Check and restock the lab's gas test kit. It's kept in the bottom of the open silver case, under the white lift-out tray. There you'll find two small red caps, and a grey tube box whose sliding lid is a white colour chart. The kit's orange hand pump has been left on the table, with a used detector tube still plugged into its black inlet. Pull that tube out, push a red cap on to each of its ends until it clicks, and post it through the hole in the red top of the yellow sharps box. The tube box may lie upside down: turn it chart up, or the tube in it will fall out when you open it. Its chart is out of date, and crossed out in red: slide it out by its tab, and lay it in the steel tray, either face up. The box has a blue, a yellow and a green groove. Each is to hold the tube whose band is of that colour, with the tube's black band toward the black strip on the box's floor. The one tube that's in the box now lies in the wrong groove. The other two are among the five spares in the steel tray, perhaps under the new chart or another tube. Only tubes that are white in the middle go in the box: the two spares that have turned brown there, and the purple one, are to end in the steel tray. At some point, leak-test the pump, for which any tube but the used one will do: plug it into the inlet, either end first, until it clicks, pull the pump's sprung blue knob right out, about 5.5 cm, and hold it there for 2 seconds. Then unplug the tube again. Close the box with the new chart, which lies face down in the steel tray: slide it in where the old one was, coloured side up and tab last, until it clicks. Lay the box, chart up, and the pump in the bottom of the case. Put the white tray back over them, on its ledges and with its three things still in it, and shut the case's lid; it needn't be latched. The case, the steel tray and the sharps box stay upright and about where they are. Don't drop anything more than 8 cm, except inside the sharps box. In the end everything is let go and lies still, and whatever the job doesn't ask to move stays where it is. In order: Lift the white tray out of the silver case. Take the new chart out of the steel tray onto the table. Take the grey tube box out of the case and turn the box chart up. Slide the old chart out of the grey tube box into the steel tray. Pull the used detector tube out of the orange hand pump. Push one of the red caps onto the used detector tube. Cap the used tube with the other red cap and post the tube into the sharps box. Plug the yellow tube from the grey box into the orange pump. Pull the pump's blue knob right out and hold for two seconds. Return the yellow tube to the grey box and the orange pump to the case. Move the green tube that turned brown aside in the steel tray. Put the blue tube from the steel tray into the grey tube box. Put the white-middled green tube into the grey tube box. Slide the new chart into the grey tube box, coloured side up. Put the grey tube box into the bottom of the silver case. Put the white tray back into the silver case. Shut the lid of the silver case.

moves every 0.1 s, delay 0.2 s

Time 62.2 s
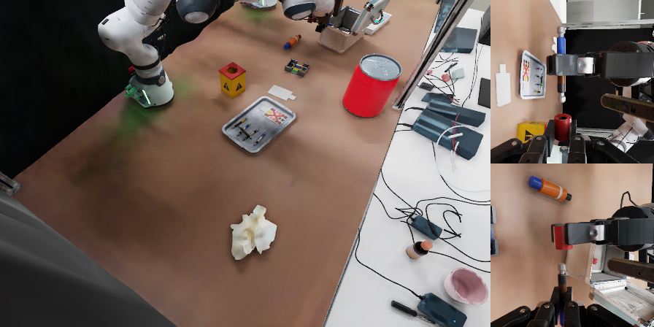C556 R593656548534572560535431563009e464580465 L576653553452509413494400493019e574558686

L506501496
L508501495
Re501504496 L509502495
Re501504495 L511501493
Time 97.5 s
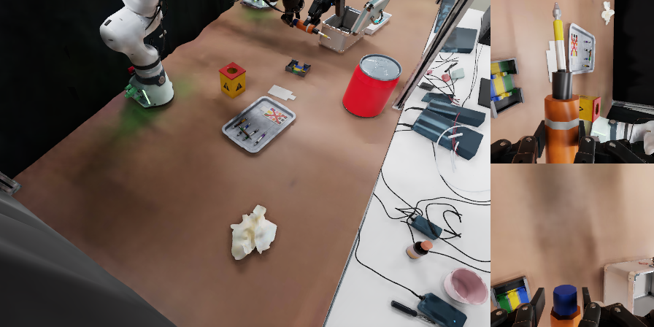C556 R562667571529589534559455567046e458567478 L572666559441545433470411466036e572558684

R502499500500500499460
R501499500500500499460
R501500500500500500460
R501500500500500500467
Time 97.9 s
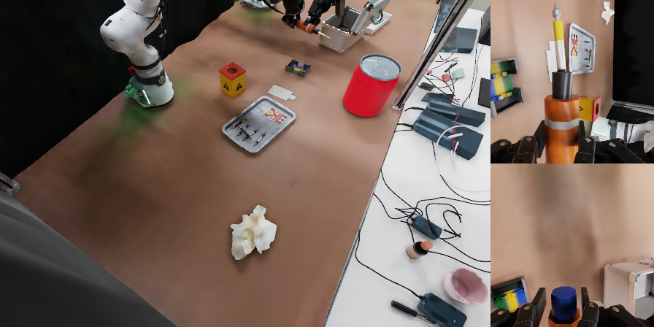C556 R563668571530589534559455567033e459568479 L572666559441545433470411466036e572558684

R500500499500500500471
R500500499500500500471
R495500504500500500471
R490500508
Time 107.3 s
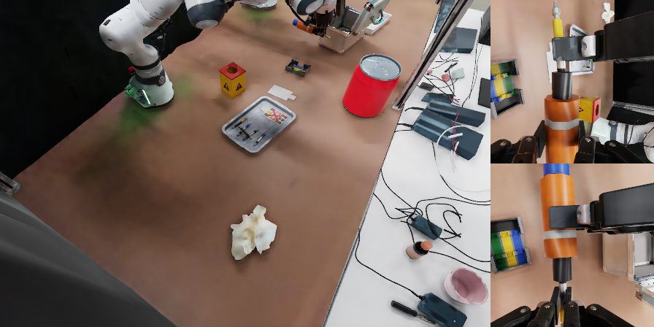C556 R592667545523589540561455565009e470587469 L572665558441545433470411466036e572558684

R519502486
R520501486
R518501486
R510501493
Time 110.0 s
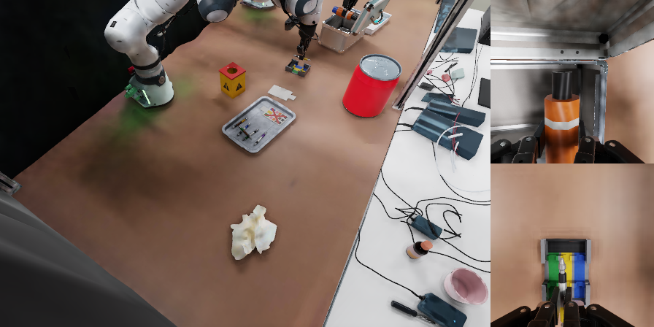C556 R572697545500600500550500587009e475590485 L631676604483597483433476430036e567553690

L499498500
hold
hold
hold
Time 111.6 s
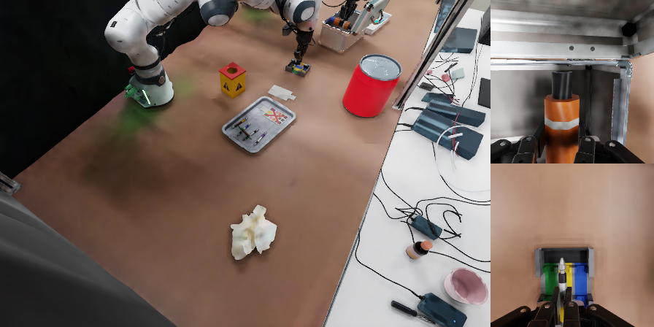C556 R569707547499600500551501586009e476594486 L631693604484597483433477429036e574558685

R501511499 L500523497
R501511500 L500514497
R501510500 L500514498
R501505500 L500514497
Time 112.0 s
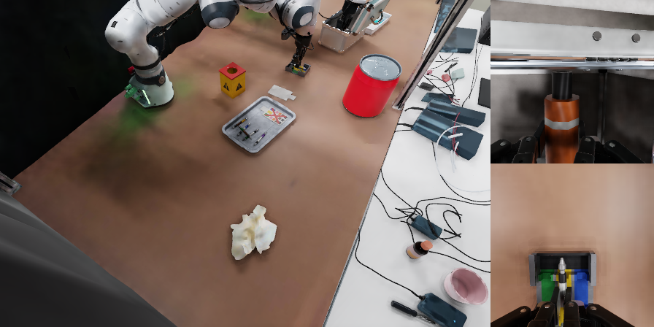C556 R569711546499600500551501586009e477596486 L631704604484597483433477429036e580564681

R502501500 L499513496
R502499499500501499514 L500507497
R501500499500501500507 L501503498
R500500499500500500507 L502500499500500500514
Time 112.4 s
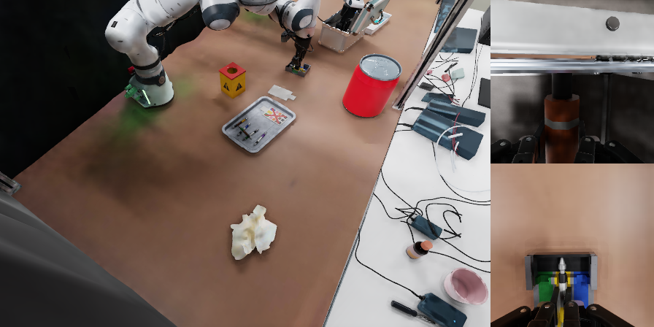C556 R570712546499600500552500586009e477597487 L630709603484597483433477429036e581566680

L500500499500500500509
L500501500500500500509
hold
hold
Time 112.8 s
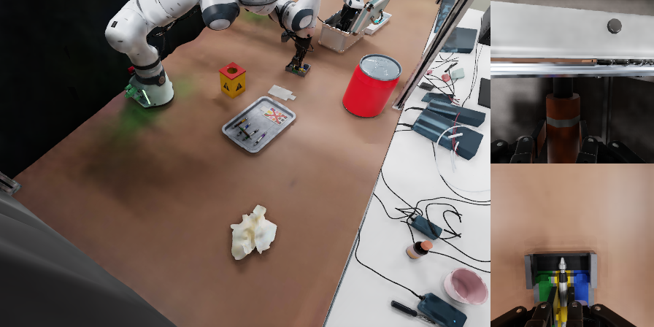C556 R570712546499600500552500586015e477597487 L630709603484597483433477430045e581566680

hold
hold
R500491500 L501491501
R500483500 L502481502
R496469496500504500524 L502458504
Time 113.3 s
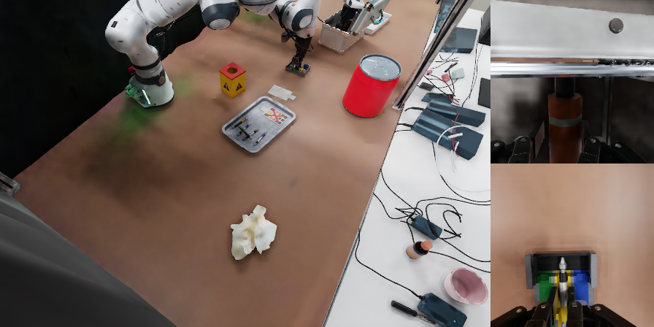C556 R570712546500600500552500586015e477595486 L631709603485597483433477429045e580565681

R492463493500507500524 L500443504
R478476471500526500522 L498436503
R465493454500544501512 L497439502
R458504444501549499500 L498457501
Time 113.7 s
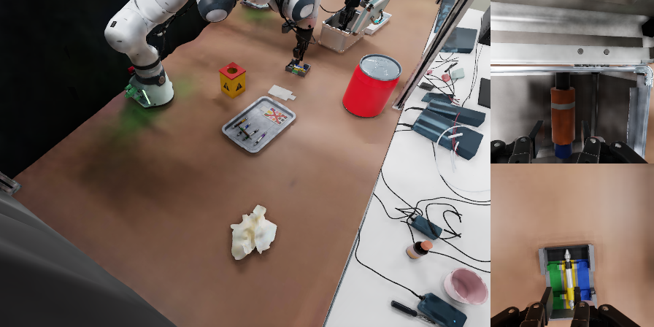C556 R567698542499600499567501574037e472586483 L632687603485597483433477430045e573558685

R460500447501548499500 L499471501
R460496450500548499500 L499490500
R461498451499548500500 L499498500
R460500450500548499500
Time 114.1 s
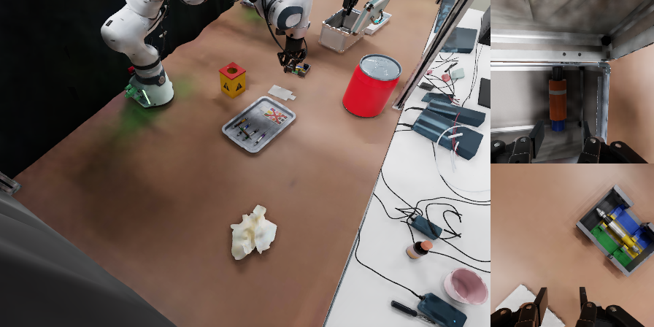C556 R551699518499600500600501508040e459570475 L632674604485597483433477430045e567553689

R461500450500548499500
R461498449500548499500
R461499451500548500500
R461499451500548499500
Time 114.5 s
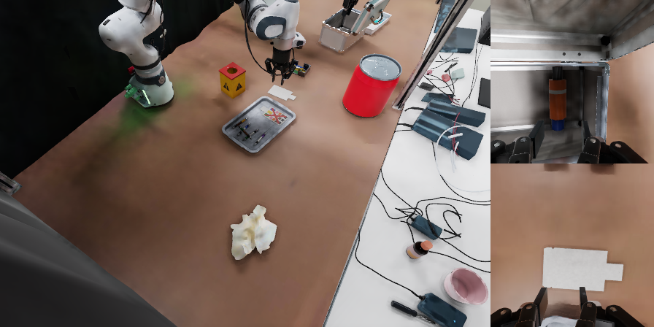C556 R535698495499600500579500439040e446559474 L631674604485597483433477430045e567553690

R461499450500548499500
R461499450500548499500
R462500450500548500500
R462500450500548500500
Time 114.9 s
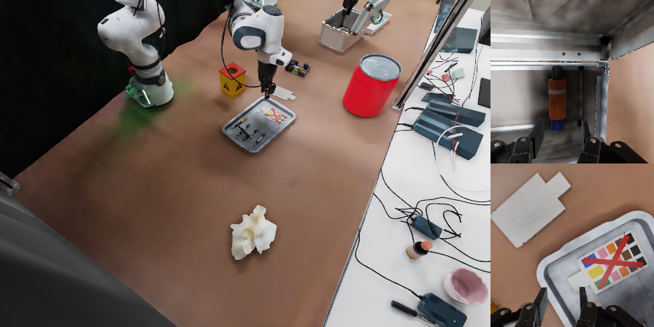C556 R520697473500600500517500401040e434551475 L631674604485597483433477429045e567553690

R462500450500548500500
R464499452500546500500
R465499454500544500500
R475500468500531500500
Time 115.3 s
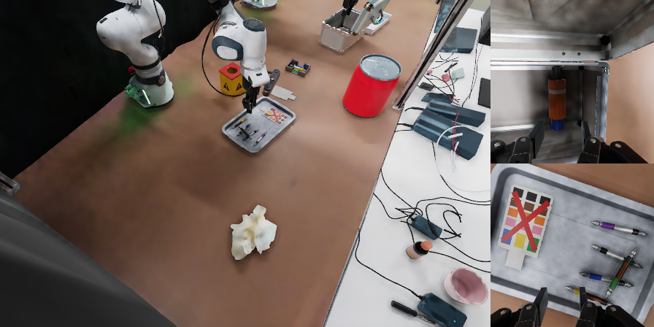C556 R504697451500600500446500416040e426548476 L631674604484597483433477429045e567553690

R483501480499519500500
R495501496500509500500
R498501500
hold
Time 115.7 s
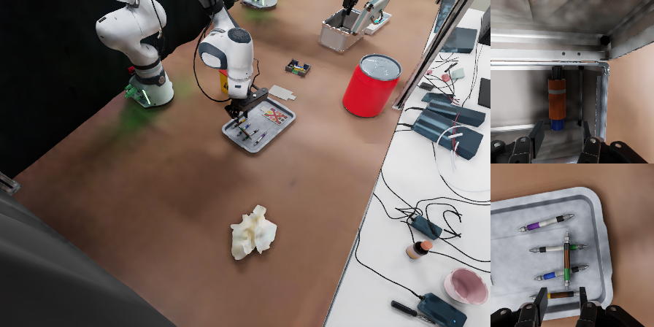C556 R497697441500600500421500438040e423547476 L631674604484597483433477429045e567553690

hold
R503506497500500500484
R506511492500500500484
R511520484500500500486
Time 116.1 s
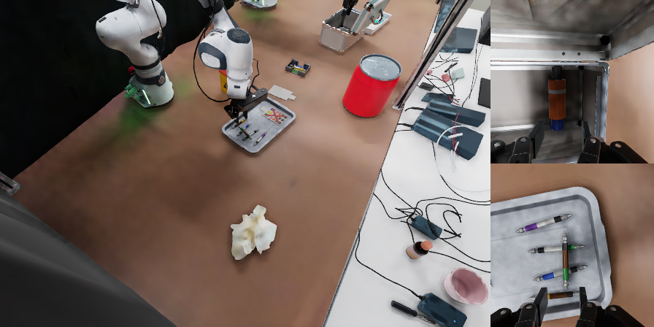C556 R497697441500600500421500438037e424548474 L631674604484597483433477429045e567553690

R513525481
R510521487
R506515494
R502510498
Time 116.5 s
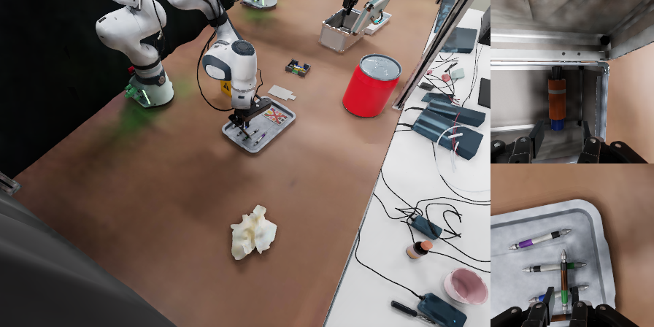C556 R502706435500600501421501438023e430552467 L631674604484597483433477429045e567553690

R501512499
R501514499
R501512499
R501506499
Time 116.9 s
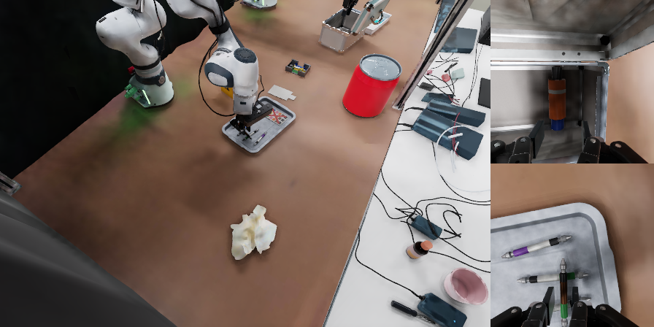C556 R502710435500600501421501438023e433554464 L631674604484597483433477429045e567553690

R500502499
hold
hold
R500501500500500501476
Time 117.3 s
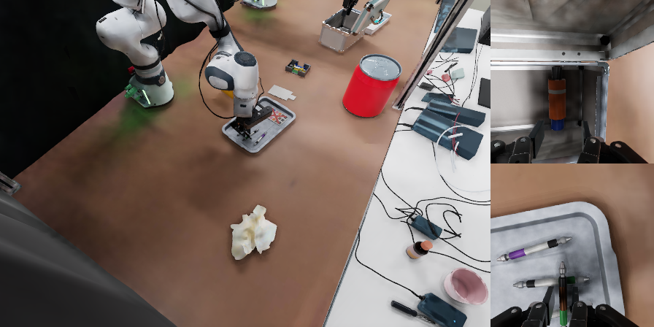C556 R502711435500600501421501438023e435555462 L631674604484597483433477429045e567553690

R500501500500500501476
R500501500500500500478
R500501500500500500489
R500501500500500500492
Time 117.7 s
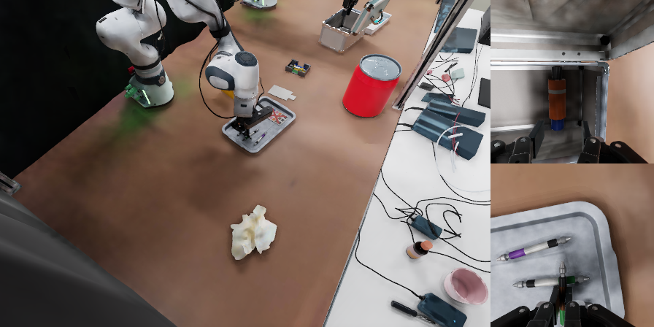C556 R502711435500600500421500438008e435555462 L631674604484597483433477429045e567553690

R500501500500500500492
R500501500500500500492
R500493500
R500486500
R509481512
R518481524
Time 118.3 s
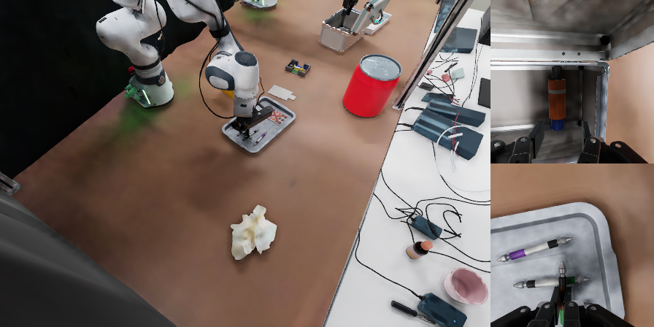C556 R502710434500600500421500438008e434555464 L631674604484597483433477429045e567553690

R530494538
R535503540
R528510531
R519510520
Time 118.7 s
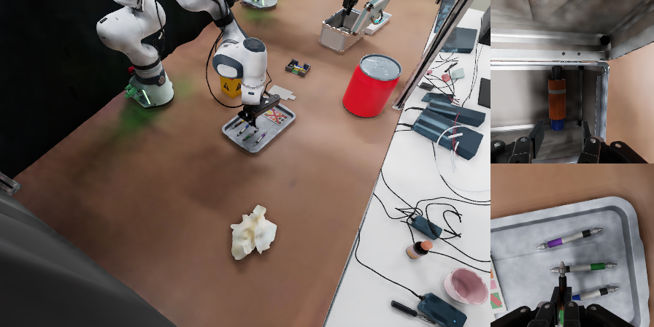C556 R513706448500600500422500438008e436554467 L631674604484597483433477429045e567553690

R509509506
R506510504
R503510503
R502509501
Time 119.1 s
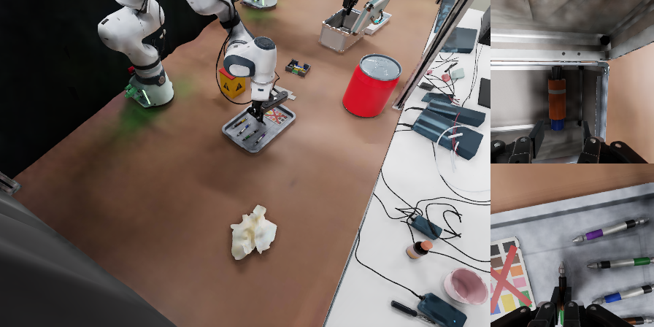C556 R518711454500600501421500438008e441558467 L631674604484597483433477429045e567553690

R502504500
R502500500
R501499500500501500514
R501499500500501500513
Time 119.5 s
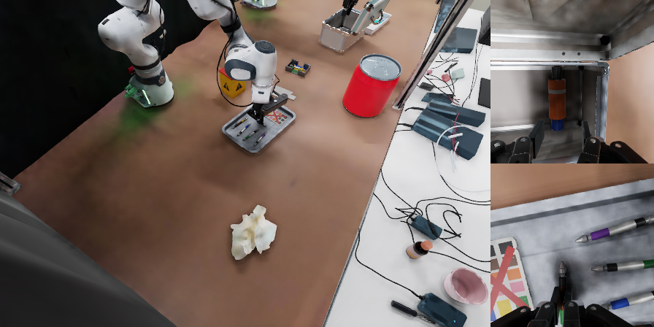C556 R518714454500600500421500438008e444559466 L631674604484597483433477429045e567553690

R501499500500500500513
R501499500500500500505
hold
hold
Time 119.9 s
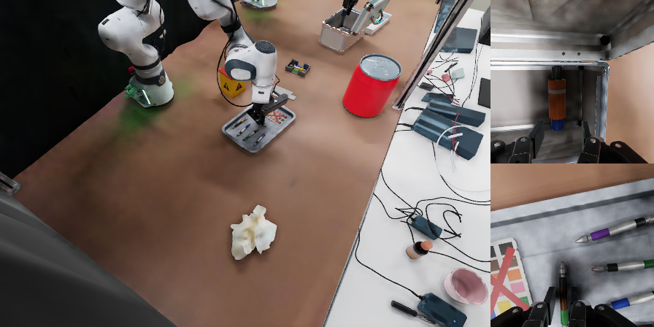C556 R518714454500600500421500439021e443559466 L631674604484597483433477429045e567553690

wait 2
R500490501
R500480500
R495467497500490500518
R489463494500481500518
R481477487501466500515
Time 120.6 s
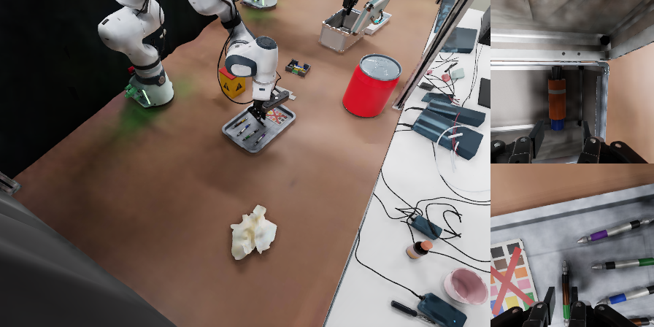C556 R518706453500600500425500434024e439556468 L631674604484597483433477429045e567553690

R478493485501456500505
R485504489501471500500
R485500487500469499500
R484497488500458500500
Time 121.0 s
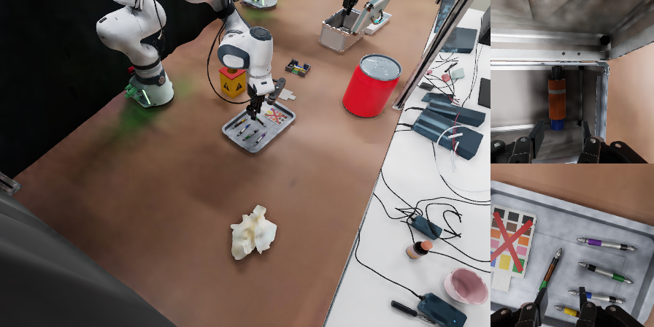C556 R511701447500600501463500407039e431551470 L631674604484597483433477429045e567553690

R484498488500470500500
R483499485500469500500
R484499489500459499500
R484498489501471499500
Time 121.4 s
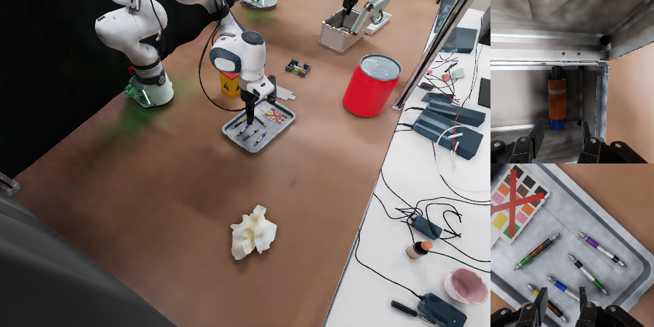C556 R506700443499600500515500401039e428550469 L631674604484597483433477429045e567553690

R483498486500469499500
R485498489500459500500
R485499489500473500500
R490499491500483499500
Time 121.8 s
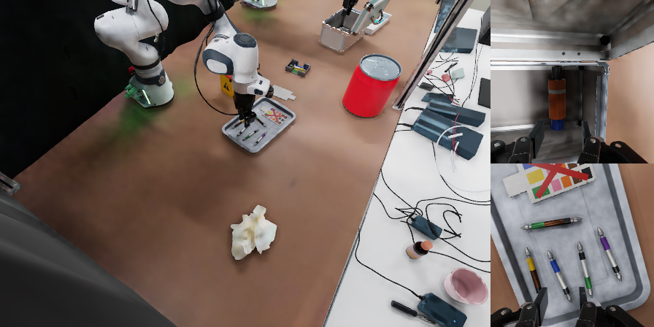C556 R499699438500600500565500424039e425549469 L631674604484597483433477429045e567553690

R494500496500482499500
R494500497500489500500
R497500497
R502500501
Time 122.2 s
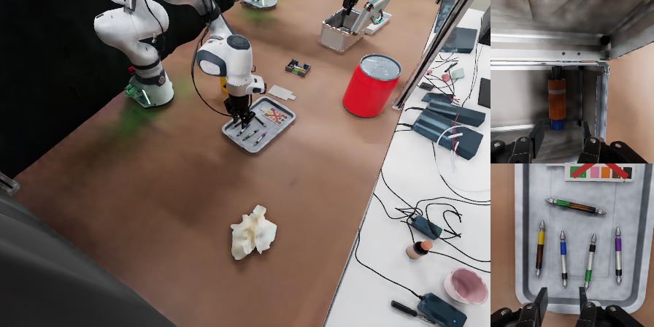C556 R495699434500600500580500439039e423548469 L631674604484597483433477429045e567553690

hold
hold
hold
hold
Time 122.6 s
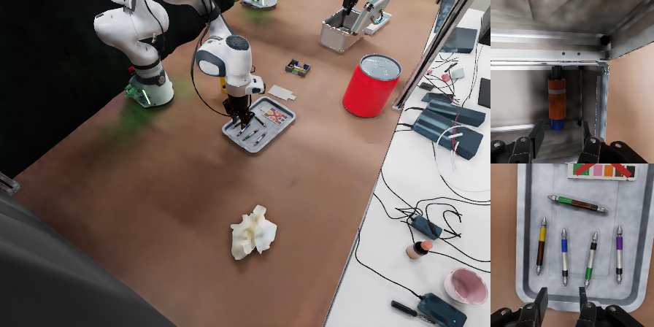C556 R496699435500600500580500440039e423548469 L631674604484597483433477429045e567553690

hold
R503505504500500500484
R506510509500500500484
R511518515500500500487
R513522516
R510520510
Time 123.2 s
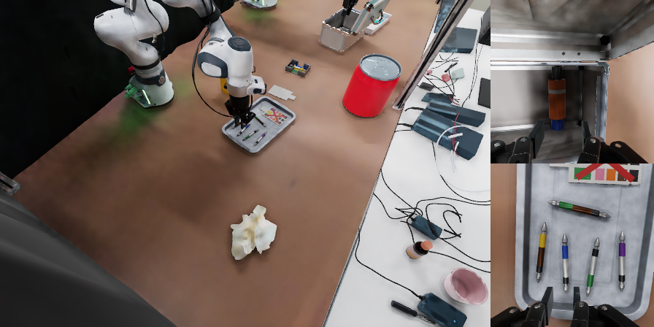C556 R498703438500600501580501440023e425550466 L631674604484597483433477429045e567553690

R505514504
R501510499
R501511501
R501512500
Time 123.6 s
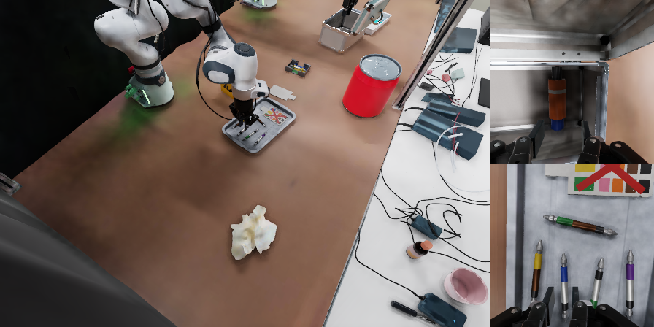C556 R500709441499600500580501440024e430554461 L631674604484597483433477429045e567553690

R501511498
R501506499
R501502500
hold
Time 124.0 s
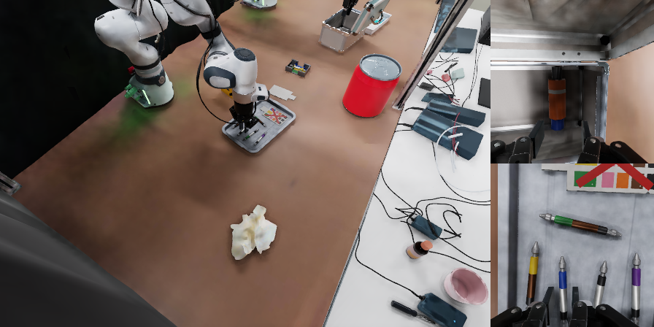C556 R500714441499600501580501440024e432556458 L631674604484597483433477429045e567553690

hold
R499499500500500500476
R499499500500500500476
R499499500500500500478
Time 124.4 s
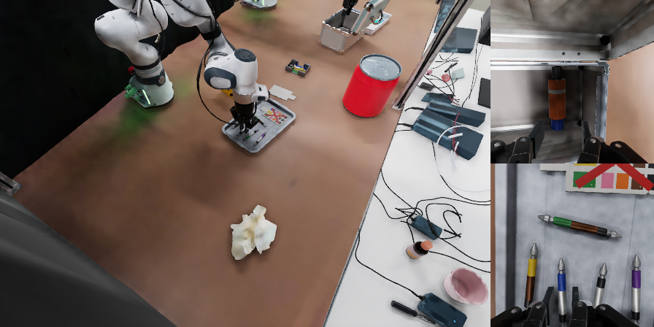C556 R501714441500600501580501440021e432556458 L631674604484597483433477429045e567553690

R499500500500500500489
R500500500500500500492
R500500500500500500492
R500500500500500500492
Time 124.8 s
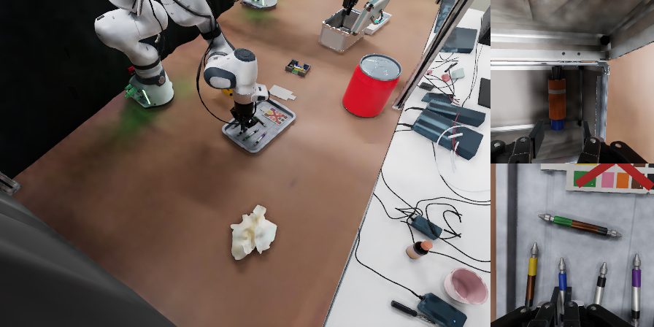C556 R500713441499600500580501439008e431555459 L631674604484597483433477429045e567553690

hold
R500492500
R500483501
R503468506500502500492
R506459512500504500492
R519472534500511500492
R529490552500518501492
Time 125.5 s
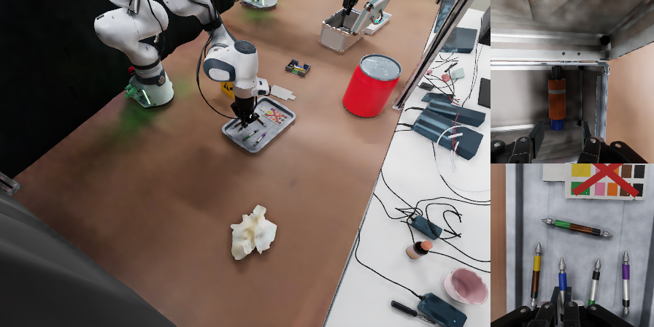C556 R502702443500600500578500437008e429552465 L631674604484597483433477429045e567553690

R536504561501521500492
R537501554500521500492
R535498550499521501492
R536499555499520501492
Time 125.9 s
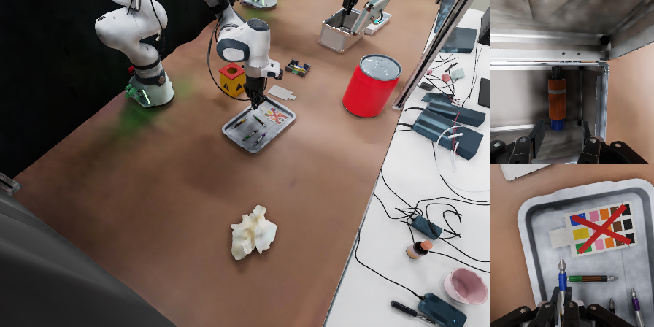C556 R515699466501600501556500417008e432551472 L631674604484597483433477429045e567553690

R537499554500521501492
R536499552500521500492
R536499552499521501492
R536499554499521501492
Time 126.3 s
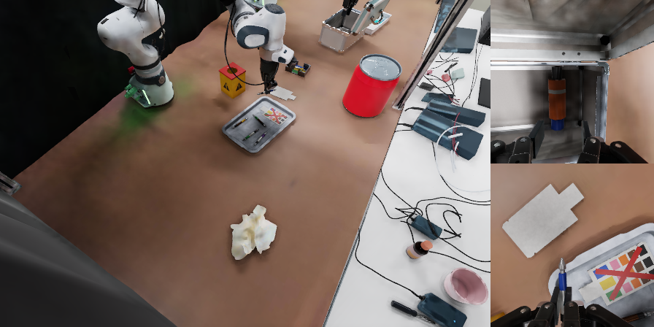C556 R530698490500600501528501404008e442555475 L631674604484597483433477429045e567553690

R537499553499520501492
R538500552499520500492
R537500552499521500492
R538500554499521500492
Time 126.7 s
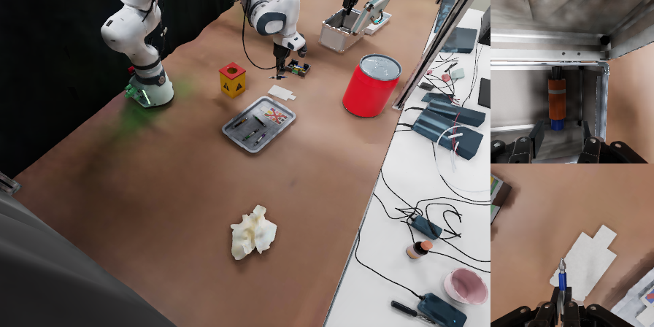C556 R544698514500600501498501400008e453563481 L631674604484597483433477429045e567553690

R538499553499521501492
R538499552499521501492
R536499549499520501492e524531534
R534499547499518500492e521533535
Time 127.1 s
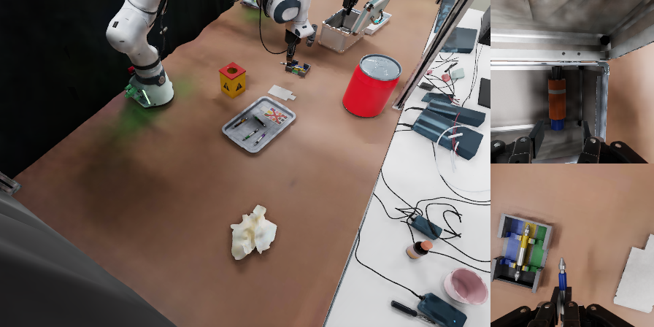C556 R559697538500600501467501406008e463573492 L631674604484597483433477429045e567553690

R525500533499513500492
R516501519499508500492
R508501501500504500492
R503500499
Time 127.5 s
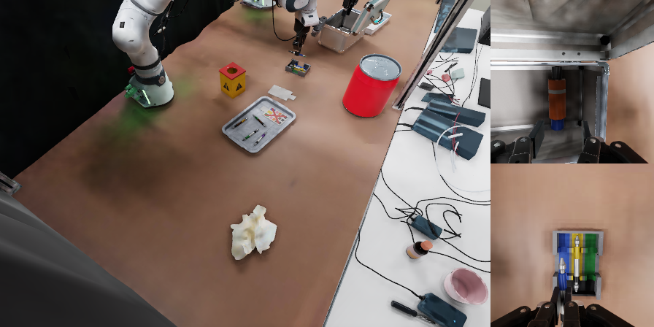C556 R568697553500600500450500414008e469582502 L631674604484597483433477429045e567553690

hold
hold
R502507497
R505513496499501501492
R509522494
